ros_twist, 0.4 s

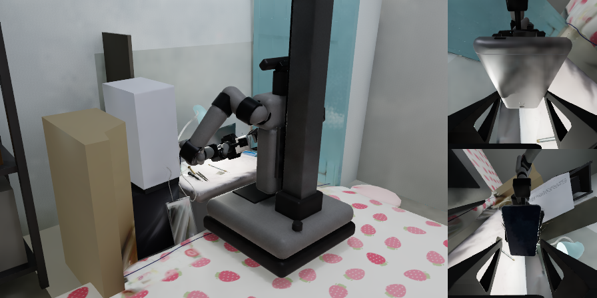R 335 -166 226, 1 100 -3, 48 2 87, 69. L 359 -110 214, 29 -93 -20, -47 5 -88, 76. Camera -1073 1162 894, 72 -60 -34, -64 -77 0

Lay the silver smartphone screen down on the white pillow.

right_twist: {linear: {x: 0.015, y: -0.060, z: -0.023}, angular: {x: -0.37, y: 0.15, z: -0.17}}
right_gripper: {position: 0.070}
left_twist: {linear: {x: 0.023, y: -0.007, z: -0.033}, angular: {x: 0.49, y: -0.14, z: -0.14}}
left_gripper: {position: 0.063}
